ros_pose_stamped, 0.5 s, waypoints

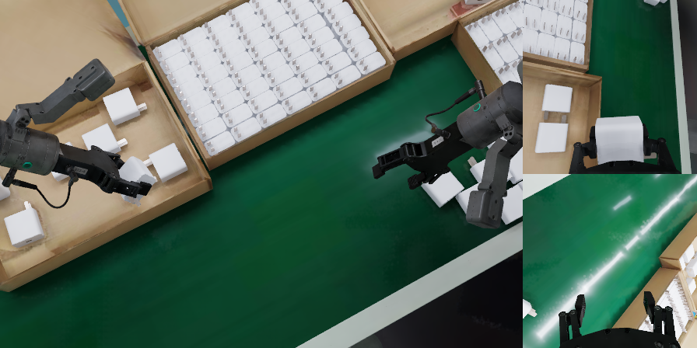R 378 -206 156, -12 60 -79, 18 80 58, 70. L 433 189 173, -12 -68 -72, -79 -38 48, 49. Camera 124 46 1097, 29 -5 -96, -16 -99 0
right_pose: {position: {x: 0.3779, y: -0.2061, z: 0.1557}, orientation: {x: -0.065, y: -0.944, z: -0.311, w: 0.086}}
right_gripper: {position: 0.0698}
left_pose: {position: {x: 0.4325, y: 0.1894, z: 0.1732}, orientation: {x: 0.822, y: -0.431, z: 0.114, w: 0.354}}
left_gripper: {position: 0.0486}

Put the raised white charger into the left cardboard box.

right_pose: {position: {x: 0.3819, y: -0.2722, z: 0.1286}, orientation: {x: 0.127, y: -0.982, z: -0.133, w: -0.037}}
right_gripper: {position: 0.0700}
left_pose: {position: {x: 0.4523, y: 0.2440, z: 0.1430}, orientation: {x: 0.825, y: -0.530, z: 0.099, w: 0.170}}
left_gripper: {position: 0.0055}
